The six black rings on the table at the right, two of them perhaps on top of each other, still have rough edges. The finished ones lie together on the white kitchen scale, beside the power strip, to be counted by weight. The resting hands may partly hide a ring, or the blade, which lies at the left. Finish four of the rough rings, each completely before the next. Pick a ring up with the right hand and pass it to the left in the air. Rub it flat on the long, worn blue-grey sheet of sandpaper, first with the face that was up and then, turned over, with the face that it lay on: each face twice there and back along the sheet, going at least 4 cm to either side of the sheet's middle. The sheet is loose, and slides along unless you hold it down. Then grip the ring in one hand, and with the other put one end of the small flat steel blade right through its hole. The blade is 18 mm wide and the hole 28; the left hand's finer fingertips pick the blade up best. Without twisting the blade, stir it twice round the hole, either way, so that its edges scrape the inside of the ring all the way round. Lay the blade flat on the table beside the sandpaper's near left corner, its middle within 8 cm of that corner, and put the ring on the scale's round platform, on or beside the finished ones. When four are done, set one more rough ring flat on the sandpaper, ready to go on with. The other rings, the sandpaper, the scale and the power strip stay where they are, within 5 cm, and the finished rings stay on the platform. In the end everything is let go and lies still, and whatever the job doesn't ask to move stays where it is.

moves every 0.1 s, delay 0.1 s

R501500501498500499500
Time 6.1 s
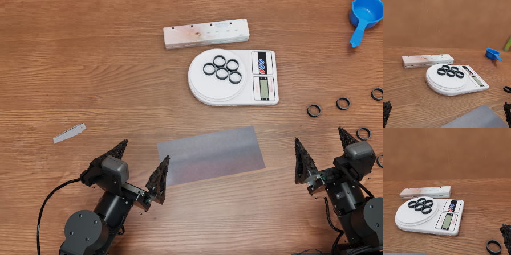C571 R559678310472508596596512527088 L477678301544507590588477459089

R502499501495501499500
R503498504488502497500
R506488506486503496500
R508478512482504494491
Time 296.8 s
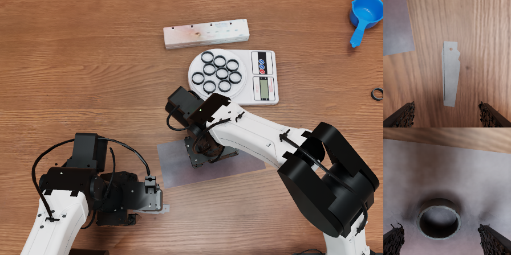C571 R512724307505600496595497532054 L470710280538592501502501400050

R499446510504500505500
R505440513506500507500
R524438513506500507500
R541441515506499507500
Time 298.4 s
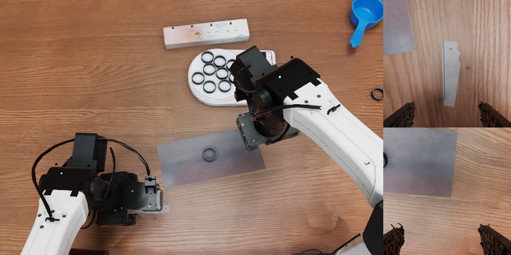C571 R536695310501600500595499532054 L470710280538592501502501400050

R500498499
hold
hold
hold
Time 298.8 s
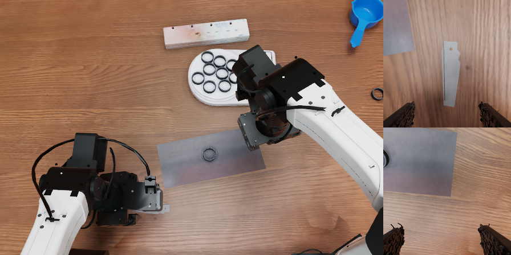C571 R536695310501600500595499532054 L470710280538592501502501400050

hold
hold
hold
hold
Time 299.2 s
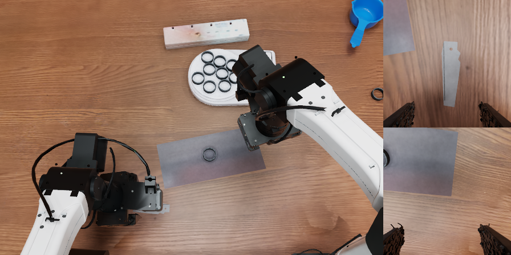C571 R536695310500600500595500532054 L470710280538592501502501400050

hold
hold
hold
hold
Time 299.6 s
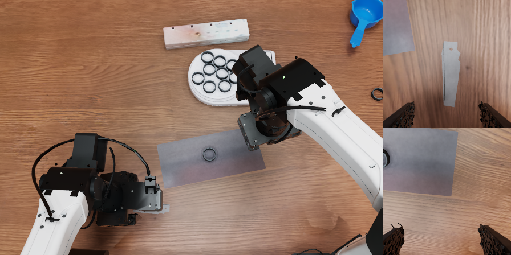C571 R536695310500600500595500532054 L470710280538592501502501400050

hold
hold
hold
hold
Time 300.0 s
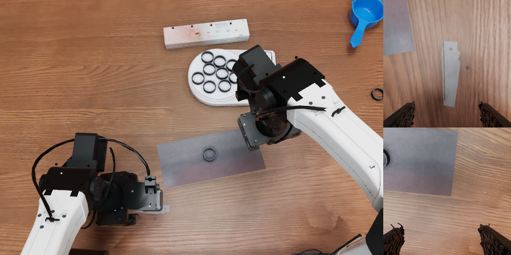C571 R536695310500600500595500532054 L470710280538592501502501400050

done
